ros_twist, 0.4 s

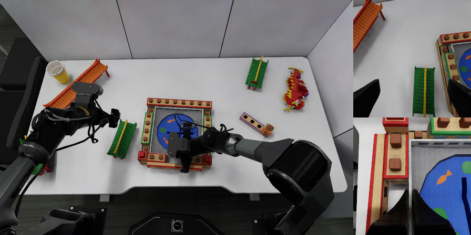R 227 22 54, 4 56 -83, 100 -6 1, 3. L 319 247 202, 51 -9 -86, -18 -98 0, 98. Camera 2 -5 852, 42 2 -91, 1 -100 -2

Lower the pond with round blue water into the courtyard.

right_twist: {linear: {x: 0.020, y: 0.015, z: 0.040}, angular: {x: 0.08, y: -0.07, z: -0.02}}
right_gripper: {position: 0.023}
left_twist: {linear: {x: 0.000, y: -0.001, z: 0.000}, angular: {x: 0.00, y: 0.00, z: 0.00}}
left_gripper: {position: 0.098}
